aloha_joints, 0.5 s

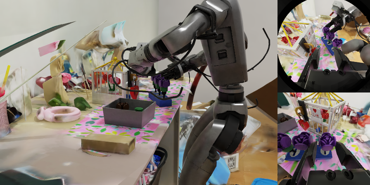R joints 16 -30 15 -16 19 -1 11, 226 -124 81, 81 44 -38, 48 -88 0, 44. L joints -45 69 -63 -5 -48 -8 -40, 227 37 133, 2 -91 -42, -100 -2 0, 36. Camera -66 1226 368, 26 -94 -24, -96 -26 0
[-0.794, 1.204, -1.095, -0.090, -0.831, -0.134, -0.706, 0.44, 0.273, -0.519, 0.264, -0.275, 0.325, -0.019, 0.196, 0.54]

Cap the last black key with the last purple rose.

[-0.782, 1.303, -1.070, -0.102, -0.882, -0.179, -0.773, 0.61, 0.373, -0.563, 0.220, -0.342, 0.352, -0.068, 0.218, 0.53]
